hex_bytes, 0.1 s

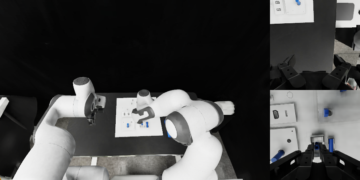R 78 1011 565, 2 100 1, 100 -2 -3, 11. L -234 786 438, -1 100 -2, 1 -2 -100, 85. Camera 1093, 2 76 65, 100 -2 0

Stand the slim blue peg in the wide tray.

80180D81F7FC7FD7F1FFF800800800800800800003
